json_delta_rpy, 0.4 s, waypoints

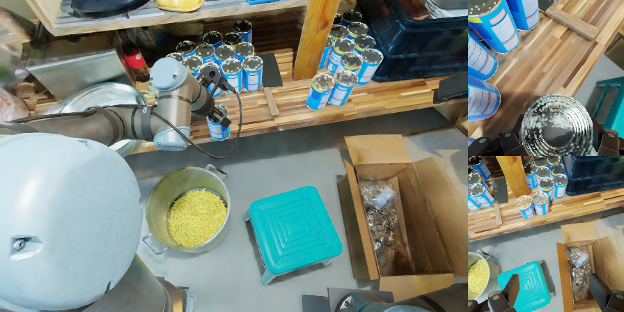R 376 -359 415, 45 1 -89, -2 -100 -2, 87. L 562 102 88, 31 -27 -91, -65 -76 0, 75. Camera 80 -4 763, 45 6 -89, 6 -100 -4

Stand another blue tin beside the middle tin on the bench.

{"left": {"position": {"x": 0.4, "y": -0.2, "z": 36.1}, "grip": 0.60}}
